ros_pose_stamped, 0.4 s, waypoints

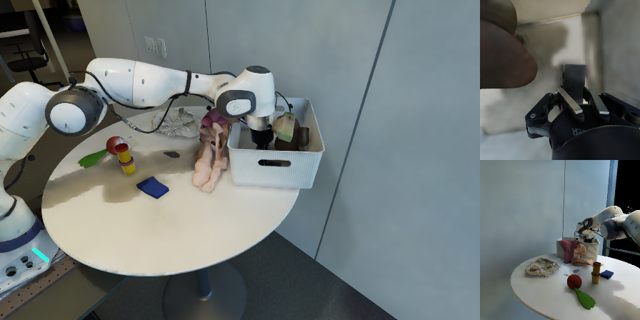R 665 -437 23, 4 -8 -100, -90 -44 0, 47. Camera 65 -838 612, 60 51 -62, 65 -76 0
pose: {position: {x: 0.6646, y: -0.4369, z: 0.0235}, orientation: {x: 0.847, y: -0.529, z: 0.038, w: 0.026}}
gripper: {position: 0.0470}

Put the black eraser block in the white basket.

pose: {position: {x: 0.6669, y: -0.4363, z: 0.0195}, orientation: {x: 0.842, y: -0.537, z: 0.043, w: 0.028}}
gripper: {position: 0.0701}
